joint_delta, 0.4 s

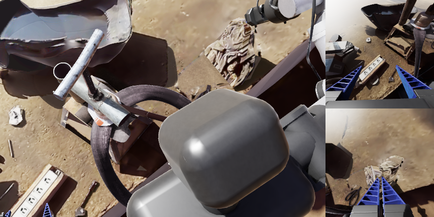R joints -11 -63 -14 -90 -67 76 -82, 413 -501 202, 49 4 -87, -17 -98 -14, 9. L joints 53 42 43 -125 108 48 145, 237 415 246, 75 -30 -59, -37 -93 1, 103. Camera 45 91 1168, 25 -16 -95, -53 -85 0

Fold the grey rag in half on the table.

R431518543665501482446491
